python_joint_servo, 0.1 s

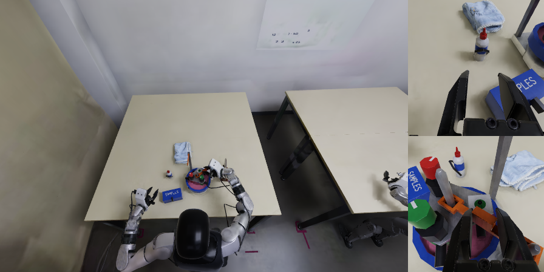R joints -67 -43 40 25 46 24 49, 388 -30 150, 35 85 -39, 93 -37 3, 26. L joints 26 62 33 -23 -61 25 -19, 276 264 131, 89 -29 -36, -31 -95 1, 35. Camera -65 -41 1072, 62 1 -79, 0 -100 -2
right.servo_j([-1.176, -0.754, 0.696, 0.444, 0.802, 0.419, 0.862])
right.gripper.move(0.026)
left.servo_j([0.457, 1.075, 0.584, -0.409, -1.070, 0.436, -0.330])
left.gripper.move(0.035)

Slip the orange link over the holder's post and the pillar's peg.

right.servo_j([-1.183, -0.758, 0.694, 0.455, 0.806, 0.424, 0.874])
right.gripper.move(0.000)
left.gripper.move(0.036)
